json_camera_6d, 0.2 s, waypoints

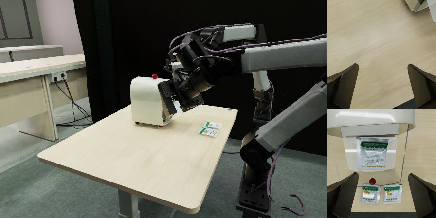R 90 -88 949, -56 62 55, 39 -38 84, 86. L 37 8 714, -52 34 79, 76 -24 60, 86. Camera 419, 0 -94 -34
{"right": {"position": [0.090, -0.088, 0.949], "rotation": [-0.731, -0.682, 0.032, 0.392, -0.381, 0.838], "gripper": 0.086}, "left": {"position": [0.037, 0.008, 0.714], "rotation": [-0.389, -0.912, 0.134, 0.762, -0.237, 0.602], "gripper": 0.086}}

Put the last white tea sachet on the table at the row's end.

{"right": {"position": [0.076, -0.095, 0.937], "rotation": [-0.690, -0.722, 0.055, 0.385, -0.302, 0.872], "gripper": 0.087}, "left": {"position": [0.037, 0.008, 0.714], "rotation": [-0.388, -0.912, 0.134, 0.763, -0.236, 0.601], "gripper": 0.087}}
